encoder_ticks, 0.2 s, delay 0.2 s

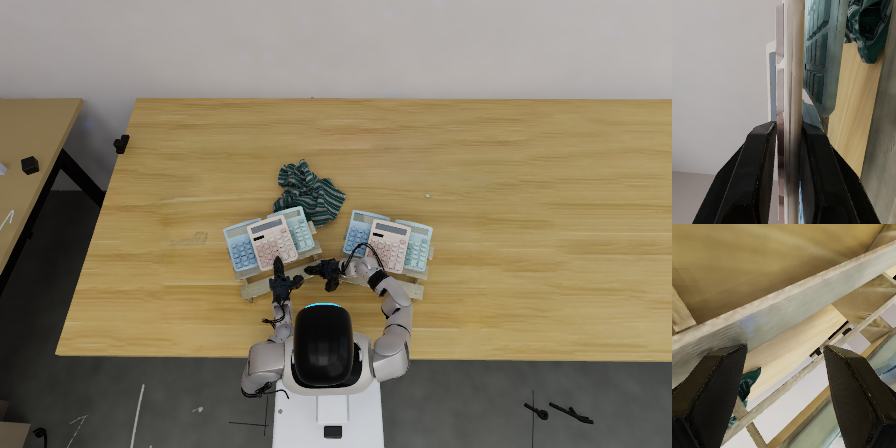R joints -51 -23 51 32 -89 -44 -4, 334 66 66, 25 77 -58, -48 62 62, 45. L joints 8 19 -32 -20 82 42 -1, 329 165 146, 98 15 9, 9 3 -100, 12. Camera -166 -20 1192, 51 0 -86, 0 -100 0
1470,1786,2626,2408,1041,1542,2003,45,2138,2269,1681,1825,2981,2524,2040,12

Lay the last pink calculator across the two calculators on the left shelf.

1474,1788,2632,2403,1044,1533,2027,46,2143,2275,1688,1836,2962,2511,2060,0
